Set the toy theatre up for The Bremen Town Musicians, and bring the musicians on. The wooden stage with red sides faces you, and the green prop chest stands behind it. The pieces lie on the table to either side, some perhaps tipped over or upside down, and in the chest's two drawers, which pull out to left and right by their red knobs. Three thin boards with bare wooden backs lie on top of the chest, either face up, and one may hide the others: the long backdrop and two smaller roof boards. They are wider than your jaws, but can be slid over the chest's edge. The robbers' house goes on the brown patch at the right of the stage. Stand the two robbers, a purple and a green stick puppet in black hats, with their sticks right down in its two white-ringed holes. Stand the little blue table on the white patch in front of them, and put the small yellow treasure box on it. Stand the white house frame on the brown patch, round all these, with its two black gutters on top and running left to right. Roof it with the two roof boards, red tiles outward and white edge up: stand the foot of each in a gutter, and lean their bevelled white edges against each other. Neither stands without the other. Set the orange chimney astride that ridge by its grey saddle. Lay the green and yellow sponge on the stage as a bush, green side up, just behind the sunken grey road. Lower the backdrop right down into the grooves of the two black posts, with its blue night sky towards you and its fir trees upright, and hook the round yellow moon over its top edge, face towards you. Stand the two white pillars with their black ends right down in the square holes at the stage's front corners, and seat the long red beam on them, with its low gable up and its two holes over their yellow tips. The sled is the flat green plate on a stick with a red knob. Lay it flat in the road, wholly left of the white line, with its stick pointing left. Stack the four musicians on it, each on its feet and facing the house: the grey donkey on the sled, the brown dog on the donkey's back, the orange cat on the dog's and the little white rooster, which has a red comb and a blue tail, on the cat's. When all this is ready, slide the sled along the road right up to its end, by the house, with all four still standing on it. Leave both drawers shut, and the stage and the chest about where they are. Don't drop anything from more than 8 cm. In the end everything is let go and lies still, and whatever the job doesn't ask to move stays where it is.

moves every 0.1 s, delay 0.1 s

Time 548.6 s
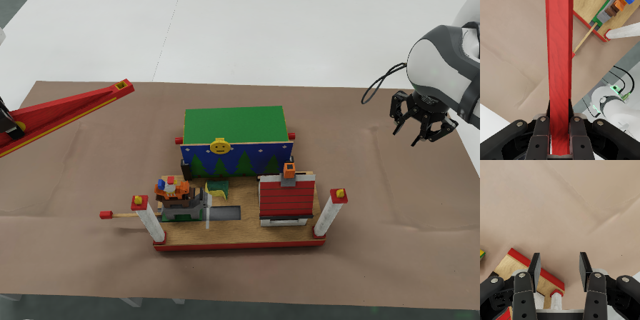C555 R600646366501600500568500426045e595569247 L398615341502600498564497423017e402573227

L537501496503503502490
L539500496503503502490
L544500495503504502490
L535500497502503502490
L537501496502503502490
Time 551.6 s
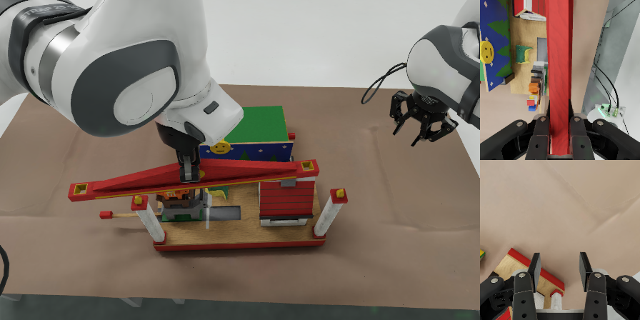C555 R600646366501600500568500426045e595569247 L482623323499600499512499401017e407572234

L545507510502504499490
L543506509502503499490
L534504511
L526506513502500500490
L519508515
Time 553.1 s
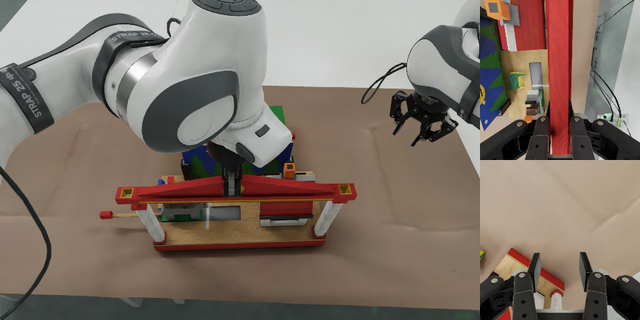C555 R600646366501600500568500426045e595569247 L498631321500600497502497400017e410571243

L507504512504498500490
L507504512504498500490
L506504510503498500490
L505503506
L503501504
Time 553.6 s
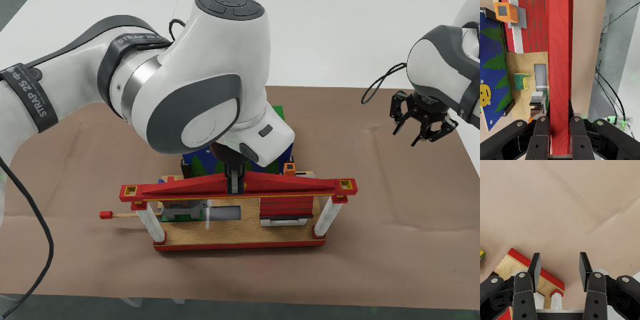C555 R600646366501600500568500426045e595569247 L500632323500600500503500400017e410571244

L501499502
L500498501
L500497500
L500497500
L500497500
L500497499
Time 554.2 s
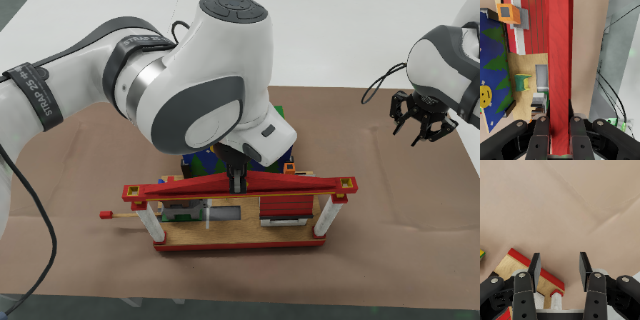C555 R600646366501600500568500426045e595569247 L500632324500600500504500400017e410570245

L499498499
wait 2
L498500499
L498502499
L498504499
L498506499501500501490
L498508499
L498510499
L498511499
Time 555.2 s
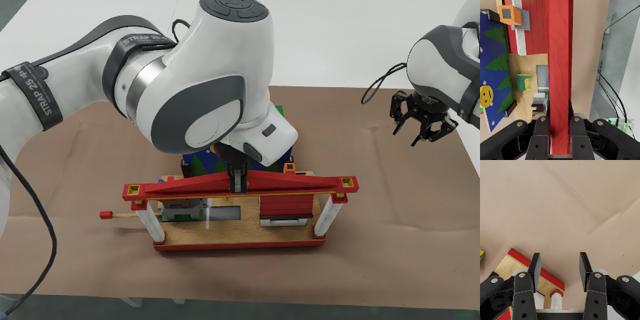C555 R600646366501600500568500426045e595569247 L501632324500600501504501400017e410570245

L498511500
L499511501
L499511501
L500511501
L500511501
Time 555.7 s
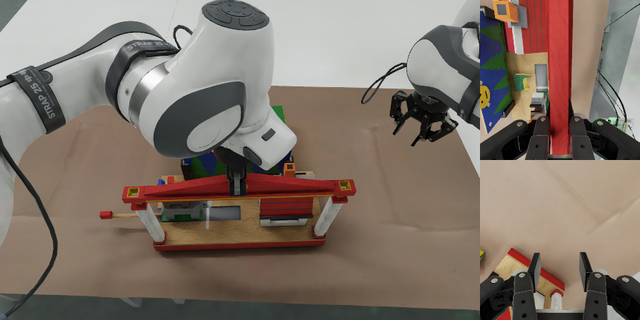C555 R600646366501600500568500426045e595569247 L500634324499600500504500400017e410570245

L500511501
L500511501
L500512501
L500510500
L500508500
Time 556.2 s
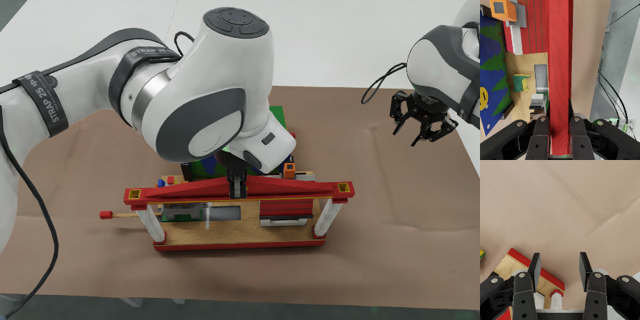C555 R600646366501600500568500426045e595569247 L500636324499600500504500400017e410571245

L499506500
L499505501
L499505501
L499504500
L499503499
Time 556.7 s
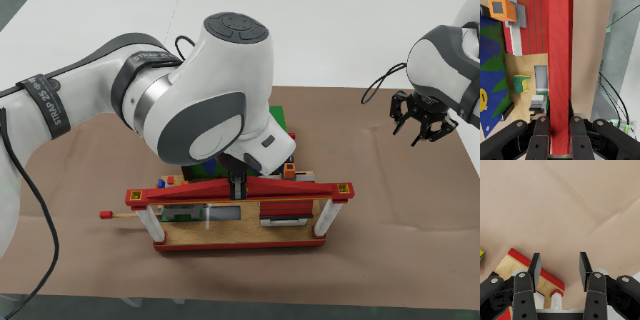C555 R600646366501600500568500426045e595569247 L500638324500600501504501400017e410571245

L498500499
L498499499
L498498499
L498498499
L498498500
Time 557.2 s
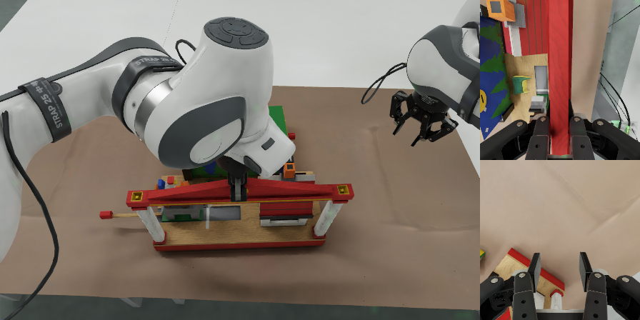C555 R600646366501600500568500426045e595569247 L500639324500600501504501400017e410571244

hold
hold
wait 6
L501503500500501500490
L501506500
L501507500
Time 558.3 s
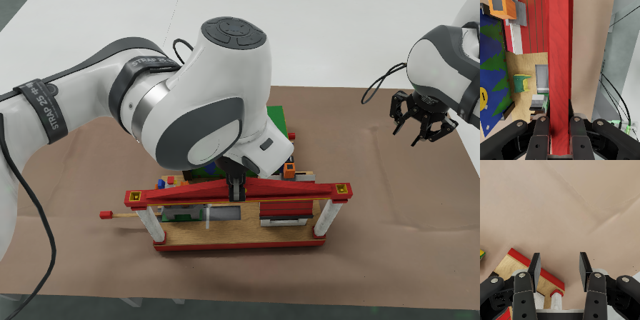C555 R600646366501600500568500426045e595569247 L500638324500600502504502400017e410571243

L501505499
L501503499
L501501498
L501501498
L501501498
L501501498
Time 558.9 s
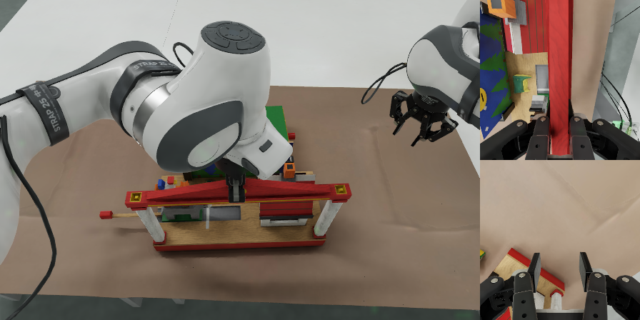C555 R600646366501600500568500426045e595569247 L500640324500600502504502400017e410571243

L501501498
L501501499
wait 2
L501501499501500500518
L501501499501500500518
L500500499500500500518
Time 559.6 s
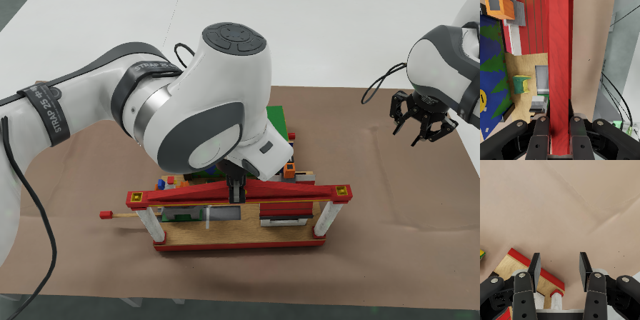C555 R600646366501600500568500426045e595569247 L500640324500600502503502400021e410571243

L499500499500500500509
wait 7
L499492501
L499485501
L500471500
L501458498
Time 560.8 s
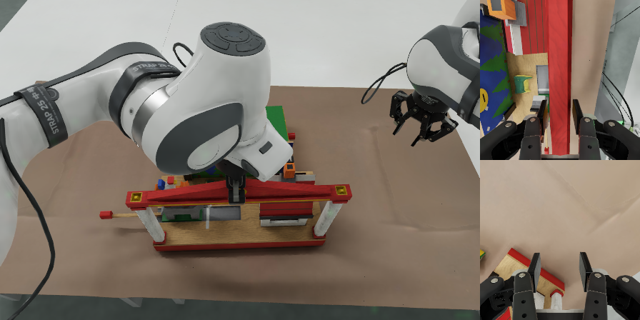C555 R600646366501600500568500426045e595569247 L500639324500600503504503400035e410571243

L501449497
L501445498
L501445499
L500447501
L485463505497495501500
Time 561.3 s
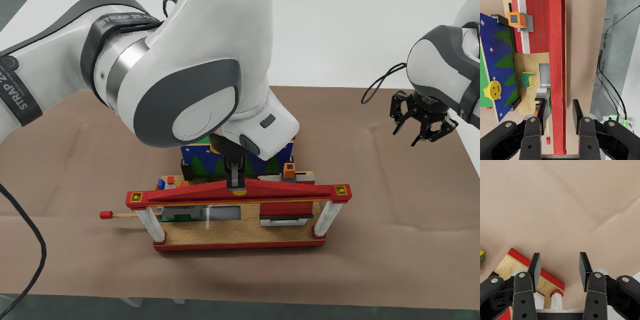C555 R600646366501600500568500426045e595569247 L500621322501600504503504400035e409571242

L470478509497490501500
L457492512496485501500
L463498509496486500500
L460500505497486500500
L457502501498485500500
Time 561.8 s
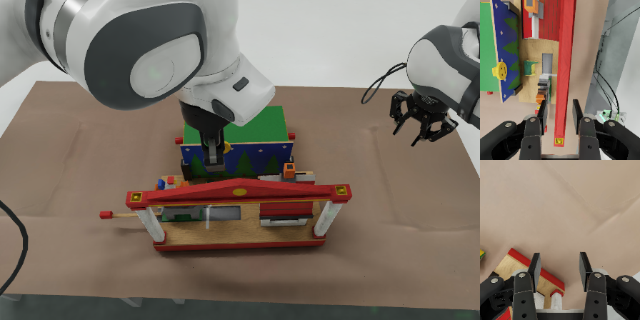C555 R600646366501600500568500426045e595569247 L490614325502600502512502401035e408571241

L451502500498483500500
L459503499498486500500
L458503499498485500500
L457503499497485500500
L452504500497483500500
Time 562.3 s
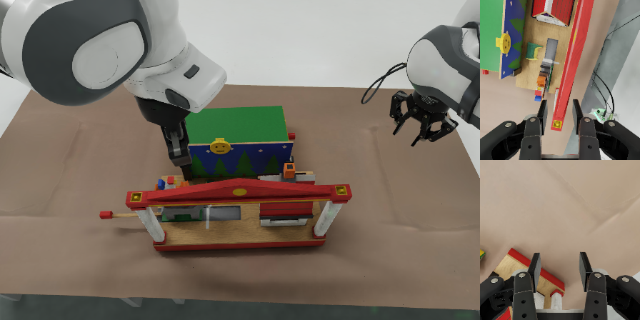C555 R600646366501600500568500426045e595569247 L476613327503600501526500403035e405572233

L461503500497486500500
L461503500497485499500
L460503500497484499500
L454504501497483499500
L463503500497486500500
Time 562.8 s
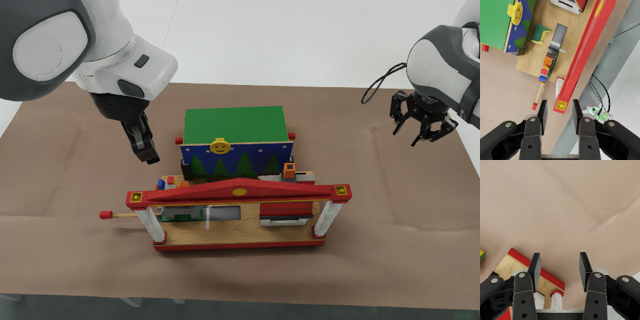C555 R600646366501600500567500426045e595569247 L461613329506600500541498409035e404574227

L462503499497485500500
L460503499497485500500
L455503500496483500500
L463503500497485500500
L461505500497484500500
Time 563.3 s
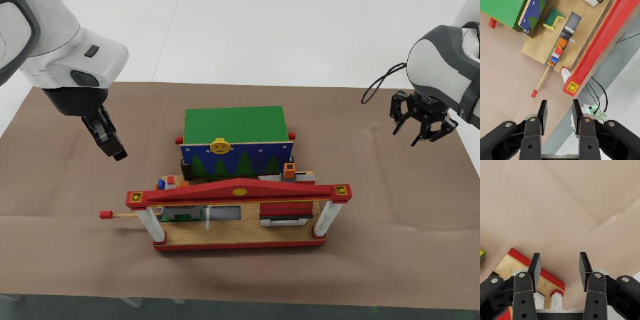C555 R600646366501600500567500426045e595569247 L446613331508600499554495416035e403575222

L460508500497483500500
L455511500496482500500
L464509500496485501500
L467518500496484501500
L469526500496483501500
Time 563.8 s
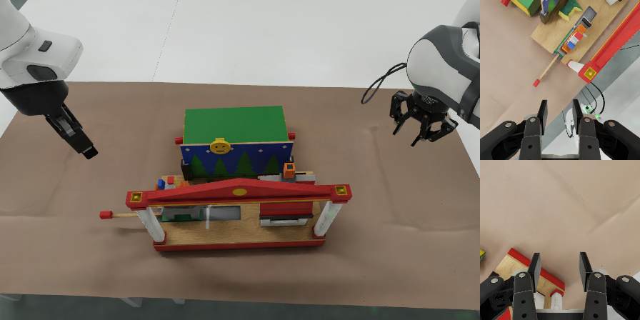C555 R600646366501600500567500426045e595569247 L432616332512599498567491426035e404576220

L467534501497481501500
L473528502498485502500
L476532502498484501500e502504493
L478535501498484501500e503504493
L477541502498482501500
